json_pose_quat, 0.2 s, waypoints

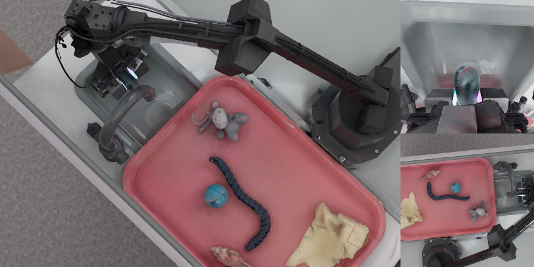R 253 -325 93, -2 50 -87, -100 -7 -2, 24. Camera 346 -40 909, -14 -15 -98, -73 69 0
{"arm": {"position": [0.253, -0.325, 0.093], "rotation": [0.180, -0.710, 0.656, 0.183], "gripper": 0.024}}

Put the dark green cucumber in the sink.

{"arm": {"position": [0.253, -0.305, 0.058], "rotation": [0.182, -0.700, 0.666, 0.181], "gripper": 0.017}}
